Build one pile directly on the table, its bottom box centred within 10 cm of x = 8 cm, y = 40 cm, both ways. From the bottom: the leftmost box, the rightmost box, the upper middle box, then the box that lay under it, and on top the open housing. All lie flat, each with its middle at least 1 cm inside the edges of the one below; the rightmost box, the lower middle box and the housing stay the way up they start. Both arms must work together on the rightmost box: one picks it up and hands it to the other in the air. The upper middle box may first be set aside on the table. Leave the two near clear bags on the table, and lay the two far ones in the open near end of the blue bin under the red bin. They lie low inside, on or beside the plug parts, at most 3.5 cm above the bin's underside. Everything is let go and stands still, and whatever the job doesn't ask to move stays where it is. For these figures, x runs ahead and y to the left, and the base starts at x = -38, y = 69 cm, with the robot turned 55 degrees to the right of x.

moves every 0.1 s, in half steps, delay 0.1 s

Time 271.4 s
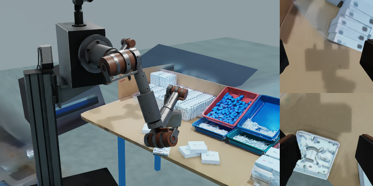C520 R536707651499597523600500506058e514669569 L492681823523596513589484457072e442662767 E500550

R493512442499536502500e474498440
R498508464498520499500
R499504482498508499500
R498502495
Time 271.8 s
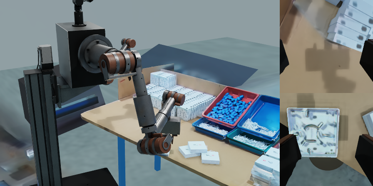C520 R535709639504598522598500481058e507670558 L492681823523596513589484457072e442662767 E500550

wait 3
R503502499
R506504501
R512510503502502501495
R516518503502502501495
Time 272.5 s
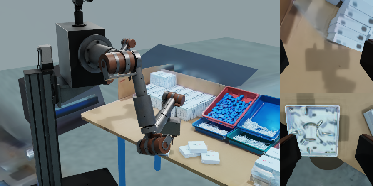C520 R536710639504597522598500481057e507670557 L492681823523596513589484457072e442662767 E500550

R514526502500500500491e511494490
R516530503500500500491e511492490
R511532500500500500491
R504532500500500500491
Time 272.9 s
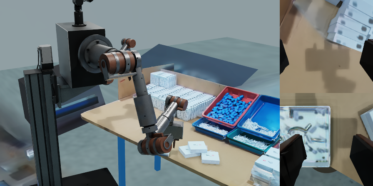C520 R540716640505597523598500480045e508669556 L492681823523596513589484457072e442662767 E500550

R501526498500500500491
R499522497498500499491
R498514499498500499491
R499506502500500500491e510494493
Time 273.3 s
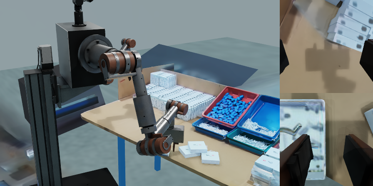C520 R541721640506597522598499480031e506670555 L492681823523596513589484457072e442662767 E500550

R500502500500500500491e512494492
R501500498499500502491
R500500500500500500491
R500498500500500500491
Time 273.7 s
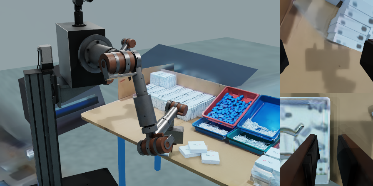C520 R540723640505597522598500480017e507669554 L492681823523596513589484457072e442662767 E500550

R498498499500500500493
R502500501500500500495
R500500500500500500495
R500498500500500500495
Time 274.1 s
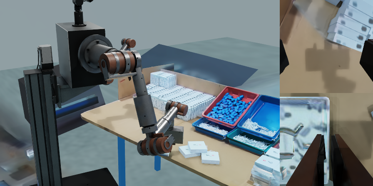C520 R540723640505597522598500480006e507669554 L492681823523596513589484457072e442662767 E500550

R498500499500500500495
hold
hold
R500498500500500500506
hold
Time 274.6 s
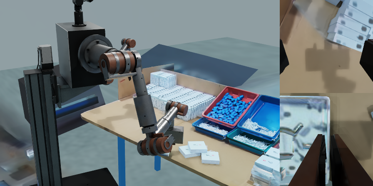C520 R540723640505597522598500480005e507669554 L492681823523596513589484457072e442662767 E500550

hold
hold
R500492500
R500484500
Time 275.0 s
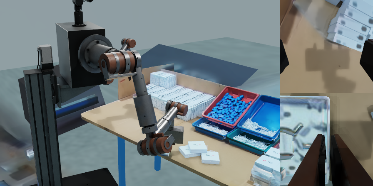C520 R540722640505597522598499480005e508669555 L492681823523596513589484457072e442662767 E500550

R506468507
R511456514
R528454534
R541456551
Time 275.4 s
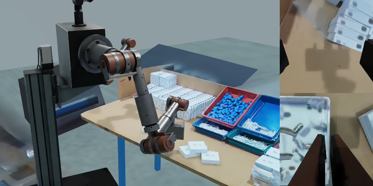C520 R542716642505598521598499480005e511668558 L492681823523596513589484457072e442662767 E500550

R553472567e554486570
R563486580e552484580
R564496583
R565504586
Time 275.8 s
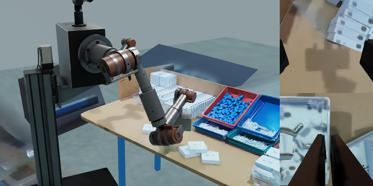C520 R554711656505598522598499479005e521666573 L492681823523596513589484457072e442662767 E500550

R554512572
R545520557
R530524542
R517532527
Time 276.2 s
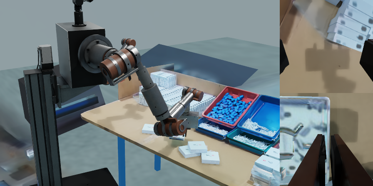C520 R565715670505597522598499479005e526663587 L492681823523596513589484457072e442662767 E500550

R511528516
R505524509
R502514505
R500506500
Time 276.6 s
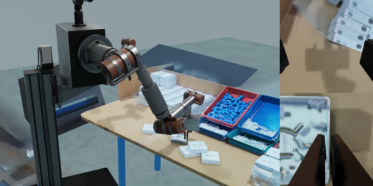C520 R567721673505597522598499479005e526663590 L492681823523596513589484457072e442662767 E500550

R500502500499500502521
R500500500499500502521
R502498501500500500506
hold
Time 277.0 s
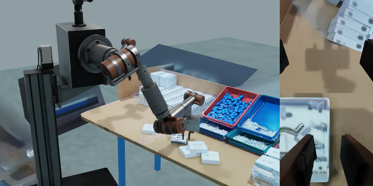C520 R567722673505598522598500479026e526663591 L492681823523596513589484457072e442662767 E500550

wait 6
R498494495
R498488490
R500470480502504501500
R500454471501508503500
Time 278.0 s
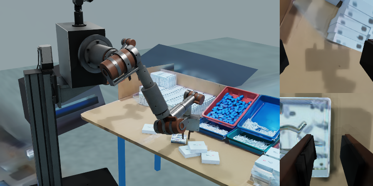C520 R566720672505597522598500480026e526663590 L492681823523596513589484457072e442662767 E500550

R507444468500528504500
R515436467499546506500
R525446469501564512500
R533454475503580512500
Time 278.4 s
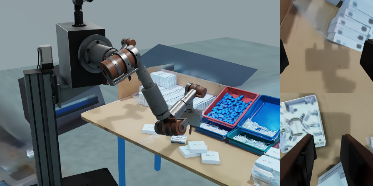C520 R569707665506598521588505454026e526663589 L492681823523596513589484457072e442662767 E500550

R535466476505586513500
R537478477508584512500
R535490476510584511500
R535496476511586509500
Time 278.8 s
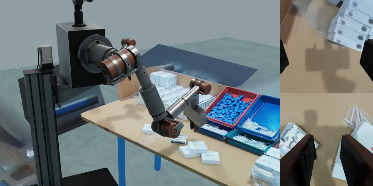C520 R577701659510597520541514410026e522664594 L492681823523596513589484457072e442662767 E500550

R534500473511584509510
R533498475515584506510
R531500474515584505520
R531502474514584502518
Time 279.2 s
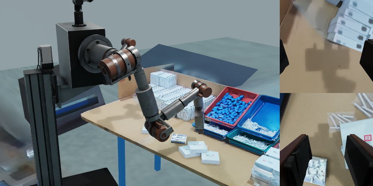C520 R585701654518596521476525406042e514666601 L492681823523596513589484457072e442662767 E500550

R532500477515582500518
R529500478516582498514
R530500476513580495508
R531500474511580494505
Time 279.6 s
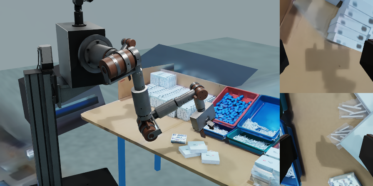C520 R593701648532593515425535443068e505666610 L492681823523596513589484457072e442662767 E500550

R527500479510570493500
R522498486509558495500e497494512
R514500489505540498500e512502488
R512498492502522496500
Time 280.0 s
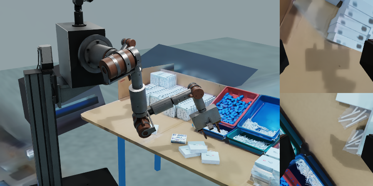C520 R598701644541591504409541489071e500664618 L492681823523596513589484457072e442662767 E500550

R506498496501510498500
Re503502493
hold
hold
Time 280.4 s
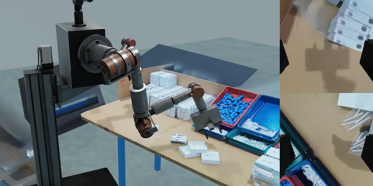C520 R599701643542591501410542496071e501664617 L492681823523596513589484457072e442662767 E500550

hold
hold
R500510500
R500520500
R501534498503502499500
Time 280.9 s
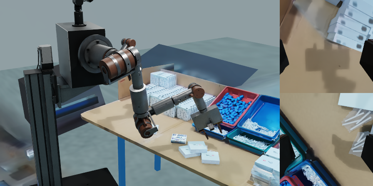C520 R599702643543590501410543496071e501665616 L492681823523596513589484457072e442662767 E500550

R503544499e504514462
R494538499e505516459
R491530496
R478518501500494500500
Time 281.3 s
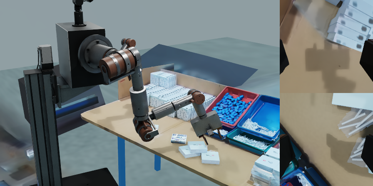C520 R599710642543590501410543497071e500667610 L492681823523596513589484457072e442662767 E500550

R465508504499490502500
R457504507499488502500
R451500511500484500500e476516461
R448502510500480500500e477518453
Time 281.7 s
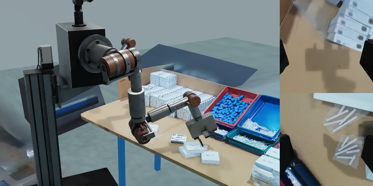C520 R592712644542590505410543490071e495670606 L492681823523596513589484457072e442662767 E500550

R448502508498480499500
R455502504500484500500
R458500506500484500500
R471500502500490500500
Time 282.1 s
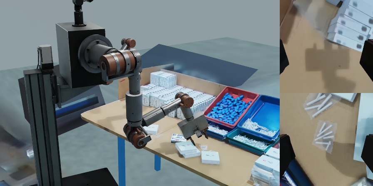C520 R581712646542590511412543478071e490673599 L492681823523596513589484457072e442662767 E500550

R482500501500494500500e500504476
R492500499e506502481
hold
hold
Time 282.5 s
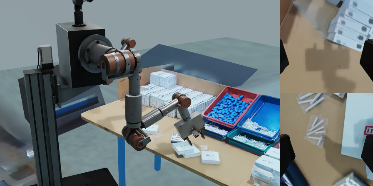C520 R578712647541590513414543474071e489674595 L492681823523596513589484457072e442662767 E500550

hold
R508500501
R519500502
R534504502
R546508501
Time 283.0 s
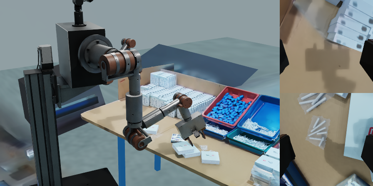C520 R580713647541590512413543474071e491673596 L492681823523596513589484457072e442662767 E500550

R538514499
R529520498
R504518500499496502500
R483514499499494502500
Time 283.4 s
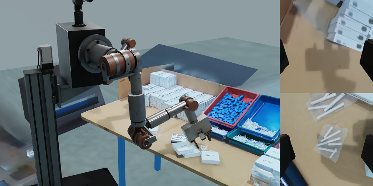C520 R587716647541590513414543473071e495673596 L492681823523596513589484457072e442662767 E500550

R469508501500490500500
R457504503499484502500
R453500503500480500500
R451500502500478500500
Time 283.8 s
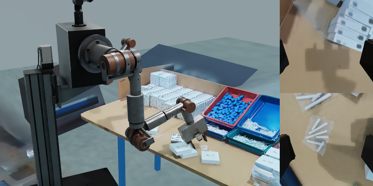C520 R581717648539591517416543465071e492674592 L492681823523596513589484457072e442662767 E500550

R448502499498478499500
R451500498498480499500
R449502497499480502500
R450502495500478500500
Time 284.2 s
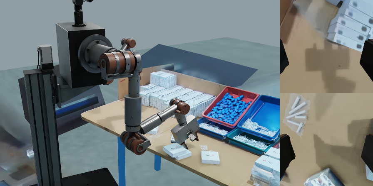C520 R570717648536591522423542452071e487675584 L492681823523596513589484457072e442662767 E500550

R457500494500482500500
R462502492499484502500
R475500493500488500500
R485500495
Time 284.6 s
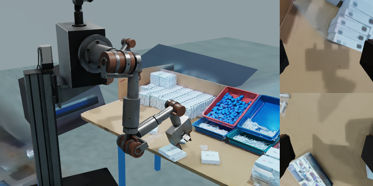C520 R561718647532591527430542442071e484676577 L492681823523596513589484457072e442662767 E500550

R492500499
hold
hold
hold
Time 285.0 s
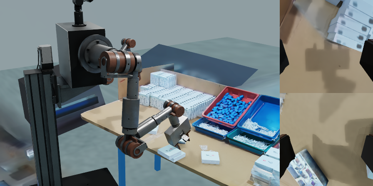C520 R559718647532591528432542440071e483676575 L492681823523596513589484457072e442662767 E500550

hold
R499498497
R497500497
R497500497
R497498497
R497498497
R502496501e512498492
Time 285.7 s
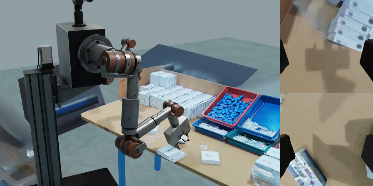C520 R559718646532591528432542440071e483676575 L492681823523596513589484457072e442662767 E500550

R507494505e519498497
R515474506500494500500
R523454508500490500500
R548448506500478500500
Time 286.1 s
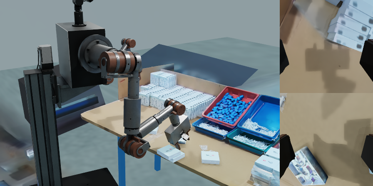C520 R560715647530591528433541439071e488675574 L492681823523596513589484457072e442662767 E500550

R569444502501464498500
R593460497501450498500
R612478495501438498500
R605494490501442498500
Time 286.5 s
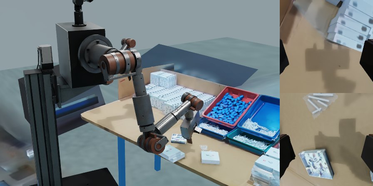C520 R575706647519591537457541420071e510671571 L492681823523596513589484457072e442662767 E500550

R600500487499450497500
R567498492498466499500
R543500497500480500500
R520498500501490498500
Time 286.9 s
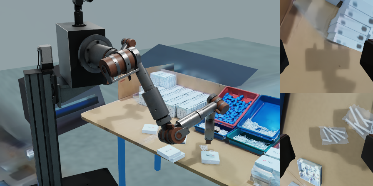C520 R592706646507591541486541410071e530662569 L492681823523596513589484457072e442662767 E500550

R506496501
hold
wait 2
R500510500
R500520500
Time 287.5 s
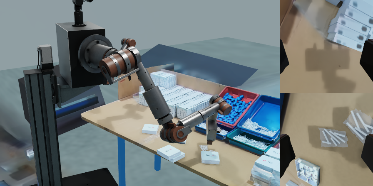C520 R594707646506591541488542410071e531661569 L492681823523596513589484457072e442662767 E500550

R497534501
R497546501502502501500
R497538492
R498528484499502502500
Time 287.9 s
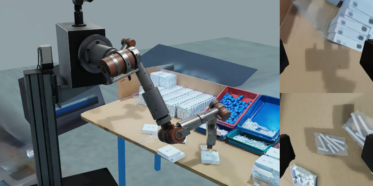C520 R594714646507591542488542410071e529663569 L492681823523596513589484457072e442662767 E500550

R502516470499508502500
R504506460500512500500
R507502450500516500500
R506502446500518500500
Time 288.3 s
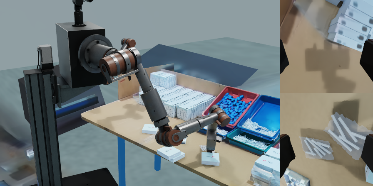C520 R594718640508591542481542411071e526664565 L492681823523596513589484457072e442662767 E500550

R507502444498518499500
R504502443497518501500
R501500444500518500500
R501500444500518500500
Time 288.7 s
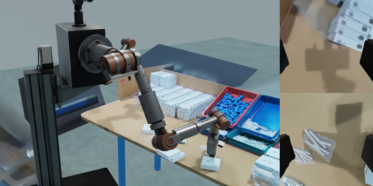C520 R596718628515591539469542415071e521665558 L492681823523596513589484457072e442662767 E500550

R497502442499518502500
R495502443500520500500
R494502449500518500500
R493502453499514502500
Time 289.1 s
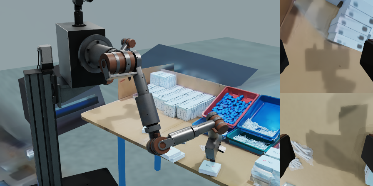C520 R596718616520591537457542420071e515666552 L492681823523596513589484457072e442662767 E500550

R495500467500510500500
R496500481e483506499
R498500490e491504505
R501500498
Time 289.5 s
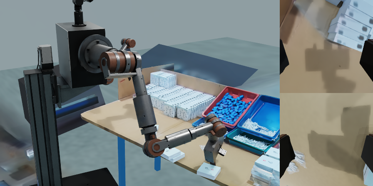C520 R596717610523590536452543423071e512667549 L492681823523596513589484457072e442662767 E500550

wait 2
R501496503
R504494506
R499480506503502499500
R493468506506502496500
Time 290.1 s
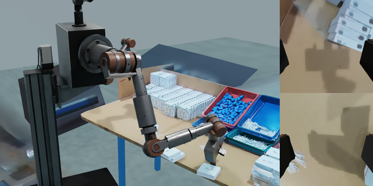C520 R596716610523590536452543423071e510667549 L492681823523596513589484457072e442662767 E500550

R473462492514500489500
R451462476522502486500
R433478450530502483500
R421490432536500479500
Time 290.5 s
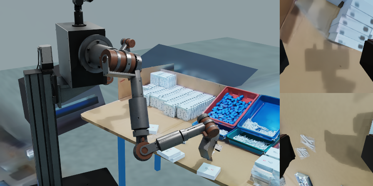C520 R589708609531582548457558431071e498668543 L491681823523596513589484458072e442662767 E500550

R425500418538502478500
R431508405538502478500
R440512414534502482500
R450508427532502483500e427494522
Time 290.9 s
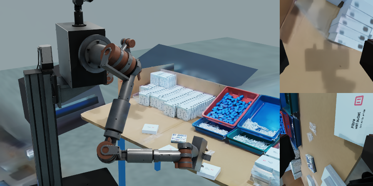C520 R575707592544557570471582451071e467666535 L491681823523596513589484458072e442662767 E500550

R466506448520502489500e459500523
R482502468513504495500
R491500485506502496500
hold
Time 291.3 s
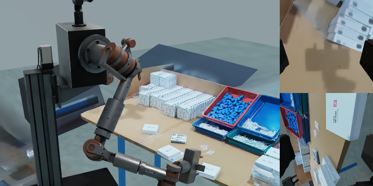C520 R568708582549543576476590464071e457666538 L492681823523596513589484457072e442662767 E500550

hold
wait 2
R502506501505500498500
R502512501510498493500
R506524501519498487492
